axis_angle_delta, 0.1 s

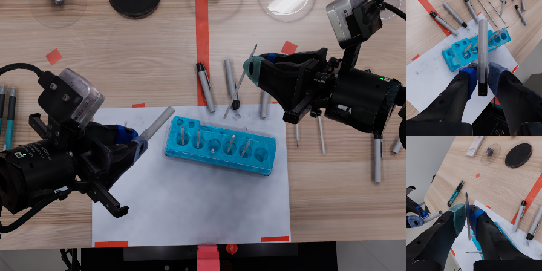R 300 -52 203, 42 84 -36, 50 -54 -68, 2. L 221 77 184, 30 -70 -64, -63 -65 42, 9. Camera 157 8 698, 13 -1 -99, -3 -100 0

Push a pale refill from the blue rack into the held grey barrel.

right position: 0.8 0.0 -0.4; rotation: 0.35 0.83 -0.43 10.4; gripper: 0.0
left position: 0.0 0.0 0.0; rotation: -0.32 0.77 0.55 0.1; gripper: 0.0
